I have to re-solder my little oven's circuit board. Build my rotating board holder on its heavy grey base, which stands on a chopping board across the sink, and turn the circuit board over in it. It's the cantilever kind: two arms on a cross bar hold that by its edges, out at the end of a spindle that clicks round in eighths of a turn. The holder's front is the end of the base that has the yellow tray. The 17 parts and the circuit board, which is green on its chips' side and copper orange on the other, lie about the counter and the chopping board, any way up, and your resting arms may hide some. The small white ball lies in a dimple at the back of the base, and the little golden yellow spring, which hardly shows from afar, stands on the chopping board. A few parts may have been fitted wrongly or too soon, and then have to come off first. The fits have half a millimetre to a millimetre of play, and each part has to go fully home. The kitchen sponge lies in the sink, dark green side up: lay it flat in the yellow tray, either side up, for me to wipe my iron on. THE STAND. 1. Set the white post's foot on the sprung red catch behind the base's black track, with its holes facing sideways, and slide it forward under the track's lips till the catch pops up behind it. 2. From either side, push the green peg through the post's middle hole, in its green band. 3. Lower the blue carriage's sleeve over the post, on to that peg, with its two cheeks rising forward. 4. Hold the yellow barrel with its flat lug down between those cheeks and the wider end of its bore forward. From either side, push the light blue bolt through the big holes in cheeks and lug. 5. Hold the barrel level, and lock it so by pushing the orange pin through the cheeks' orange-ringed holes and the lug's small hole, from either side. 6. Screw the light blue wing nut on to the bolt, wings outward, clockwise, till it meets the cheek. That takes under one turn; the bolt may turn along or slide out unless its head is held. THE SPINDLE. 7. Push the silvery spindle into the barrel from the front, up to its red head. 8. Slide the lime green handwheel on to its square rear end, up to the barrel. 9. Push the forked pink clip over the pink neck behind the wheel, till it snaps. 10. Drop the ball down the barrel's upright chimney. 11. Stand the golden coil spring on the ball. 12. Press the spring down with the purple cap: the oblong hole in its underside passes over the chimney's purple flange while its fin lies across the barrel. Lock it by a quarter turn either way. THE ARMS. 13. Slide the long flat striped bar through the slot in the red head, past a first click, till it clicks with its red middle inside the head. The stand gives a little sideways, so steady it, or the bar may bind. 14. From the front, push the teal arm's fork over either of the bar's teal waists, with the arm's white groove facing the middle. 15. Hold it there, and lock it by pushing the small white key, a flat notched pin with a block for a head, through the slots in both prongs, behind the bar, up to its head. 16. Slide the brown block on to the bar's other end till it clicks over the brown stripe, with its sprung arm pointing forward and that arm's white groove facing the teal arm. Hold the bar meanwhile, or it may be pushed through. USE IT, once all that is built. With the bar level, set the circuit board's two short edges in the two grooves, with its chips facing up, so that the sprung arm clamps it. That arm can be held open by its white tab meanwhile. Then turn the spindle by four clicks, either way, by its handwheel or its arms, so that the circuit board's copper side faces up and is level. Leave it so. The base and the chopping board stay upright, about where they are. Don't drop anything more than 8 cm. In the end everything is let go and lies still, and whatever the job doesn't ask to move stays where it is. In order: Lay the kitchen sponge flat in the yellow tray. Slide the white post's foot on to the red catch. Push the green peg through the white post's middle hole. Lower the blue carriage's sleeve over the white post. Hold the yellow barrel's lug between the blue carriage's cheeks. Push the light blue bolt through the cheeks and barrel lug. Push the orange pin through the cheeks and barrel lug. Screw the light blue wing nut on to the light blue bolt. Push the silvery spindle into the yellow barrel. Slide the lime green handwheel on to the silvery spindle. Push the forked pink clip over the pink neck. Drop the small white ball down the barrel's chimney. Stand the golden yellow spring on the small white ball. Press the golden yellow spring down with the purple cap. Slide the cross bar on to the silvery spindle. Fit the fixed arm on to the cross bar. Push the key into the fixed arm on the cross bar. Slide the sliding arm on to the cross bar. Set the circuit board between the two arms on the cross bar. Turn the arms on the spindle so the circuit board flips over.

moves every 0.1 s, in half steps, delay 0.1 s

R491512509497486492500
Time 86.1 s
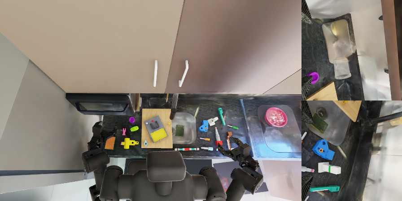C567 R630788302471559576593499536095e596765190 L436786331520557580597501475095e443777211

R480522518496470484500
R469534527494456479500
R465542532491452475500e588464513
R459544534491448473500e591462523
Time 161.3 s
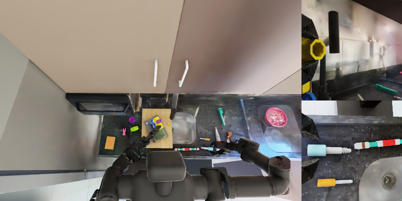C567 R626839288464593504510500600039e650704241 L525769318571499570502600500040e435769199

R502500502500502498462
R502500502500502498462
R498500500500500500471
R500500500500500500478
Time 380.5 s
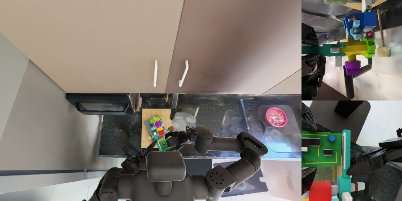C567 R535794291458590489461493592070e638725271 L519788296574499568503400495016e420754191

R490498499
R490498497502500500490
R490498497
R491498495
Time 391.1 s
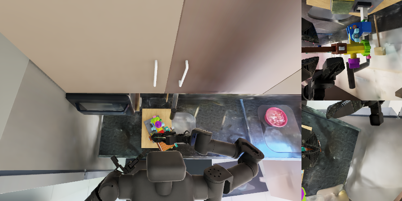C567 R509780301419557512495473596000e640732261 L502788281573498568503400494029e410735186

R555458507502500500508
R575468511502502498522
R588476511502502498517
R594482511502502498531
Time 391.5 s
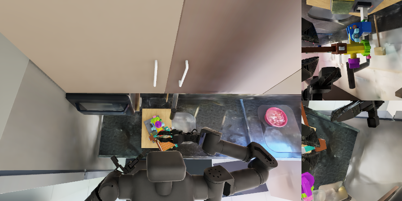C567 R521772301418556511494472596019e646720252 L502788281573498568503400494029e410735186

R598486512500504496523
R581490510500504496524
R563494510500504496515
R533498505500502498509
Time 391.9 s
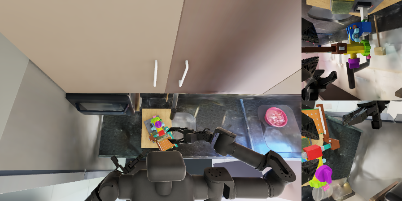C567 R536769302419557512494472596047e650707241 L502788281573498568503400494029e410735186

R514502503
R504502500
hold
hold
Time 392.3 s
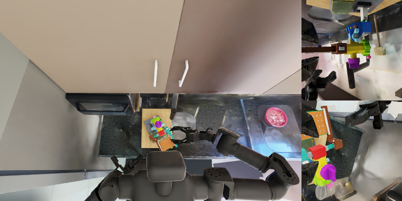C567 R537769303419557513495472596050e650705240 L502788281573498568503400494029e410735186

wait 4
R519508512490498505491
R539516524483496512491
R557538549478496518479
R564554560474494523484
R555570567478496522478
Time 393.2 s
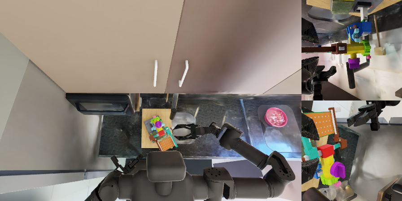C567 R548775310413549500492485599032e649713244 L502788281573498568503400494029e410735186

R539574568484496524485
R512578561488494523483
R494582559492494521489
R467584556492494521489
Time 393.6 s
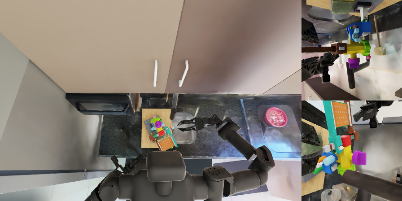C567 R553790322407535492488492599013e641733256 L502788281573498568503400494029e410735186

R451586557490494523494e396630567
R430574543488494521492e389616559
R417562534486496522500
R427536517489498515500
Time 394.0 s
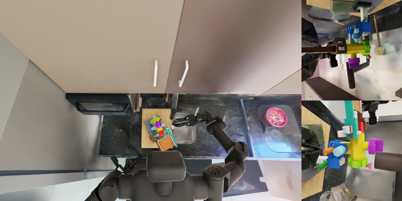C567 R543806330403521485484498599000e625752266 L502788281573498568503400494029e410735186

R437518508493500509500
R462504502
R476500496
R490496499
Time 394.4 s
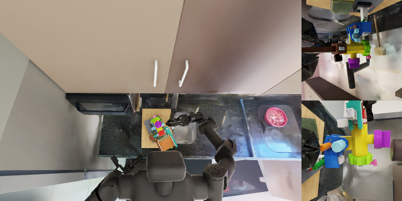C567 R534808331403517485485500599000e616758270 L502788281573498568503400494029e410735186

R496498498
hold
hold
R496500498
R494500497
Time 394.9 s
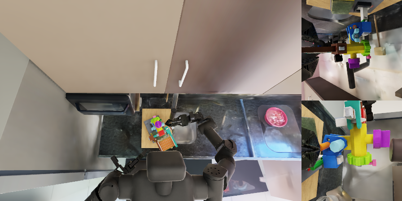C567 R534808331403517485485500599000e617758270 L502788281573498568503400494029e410735186

R493500495
R493500495
R491500495
R489500493
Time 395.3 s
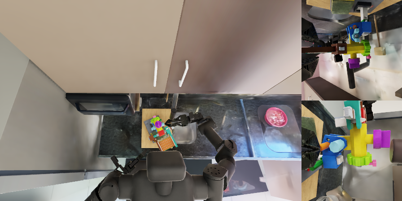C567 R533808330403517485485500599000e617758269 L502788281573498568503400494029e410735186

R487500493
R500500500
R500500500500500500500
R496498500
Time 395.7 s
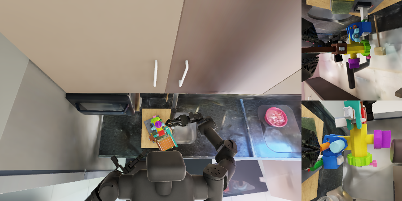C567 R534808330403518485485500599000e617758269 L502788281573498568503400494029e410735186

R496496500
R496498498
R496498500
R512496503
R529492505
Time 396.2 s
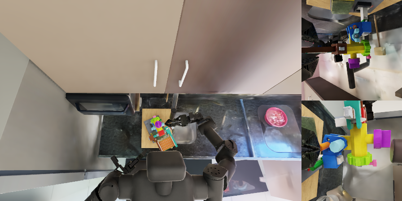C567 R534808330403518485485500599000e618757269 L502788281573498568503400494029e410735186

R553488511500502500525
R570488515500502500525
R564490516502502500537
R548492515502502498524
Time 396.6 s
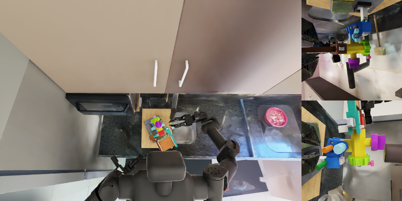C567 R544806331403517485484500599026e619756269 L502788281573498568503400494029e410735186

R525494510500502498514
R511496509500502500505
R505498506
R502498504
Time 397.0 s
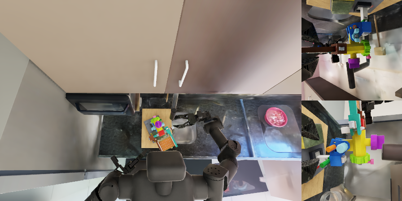C567 R547806332403518485485501599040e620755269 L502788281573498568503400494029e410735186

R502496504
R502496504
R502498504
hold
hold
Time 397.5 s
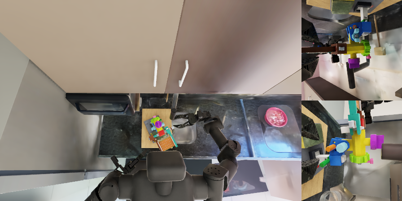C567 R548805332403517485485500599040e620755269 L502788281573498568503400494029e410735186

hold
hold
hold
hold
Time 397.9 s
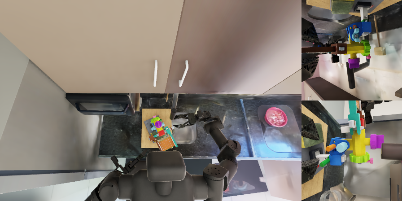C567 R548805332403517485485500599040e620755269 L502788281573498568503400494029e410735186

hold
hold
hold
hold
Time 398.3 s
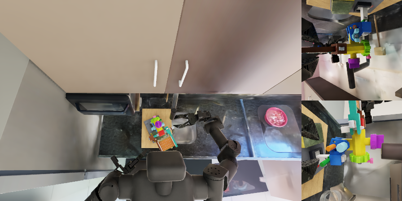C567 R548805332403517485485500599040e620755269 L502788281573498568503400494029e410735186

hold
hold
hold
hold
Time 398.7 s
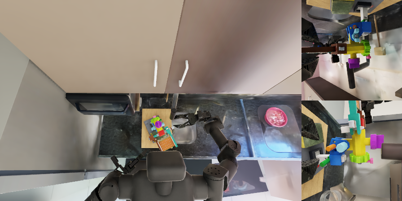C567 R548805332403517485485500599040e620755269 L502788281573498568503400494029e410735186

done
